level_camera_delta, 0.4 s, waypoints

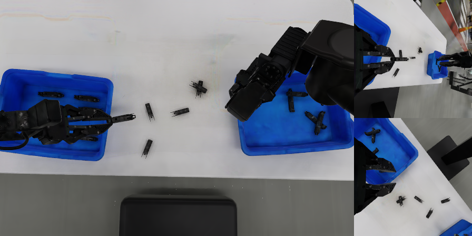R 171 721 152, -11 98 -14, -78 0 63, 34. L -184 715 94, 71 69 14, 20 -1 -98, 13. Camera 851, 0 99 14, 100 0 0

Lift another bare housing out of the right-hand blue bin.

R551535524507483495501 L405509520501519508487
